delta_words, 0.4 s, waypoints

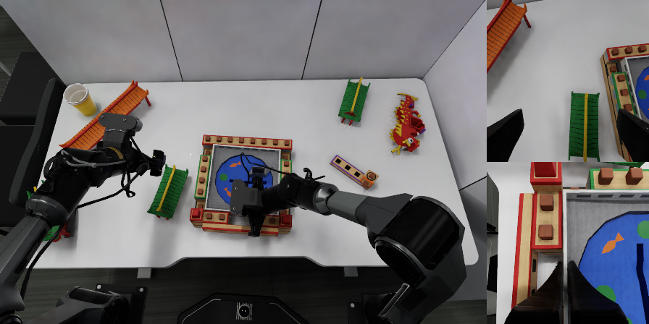R -24 785 226, -56 82 4, 7 0 100, 3. L -248 649 320, 10 86 51, 98 0 -19, 98. Camera 852, -2 91 42, 100 2 0

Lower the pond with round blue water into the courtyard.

R right 3 down 18 near 2 tipnear 1 tipright 1 close 3 L left 1 up 2 away 2 tipaway 1 open 1
